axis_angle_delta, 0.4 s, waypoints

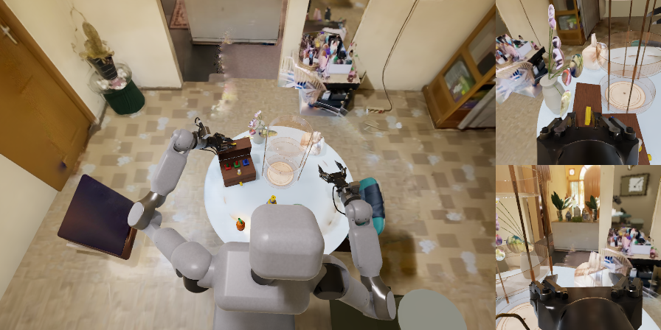R 539 -318 228, 92 28 -29, 29 -96 -1, 88. L 633 147 228, 38 -69 -61, -91 -38 -14, 27. Camera -93 43 1331, 48 2 -88, 5 -100 0

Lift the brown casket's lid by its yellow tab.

left position: 3.0 1.0 -0.5; rotation: -0.31 0.95 0.11 12.0; gripper: 2.6
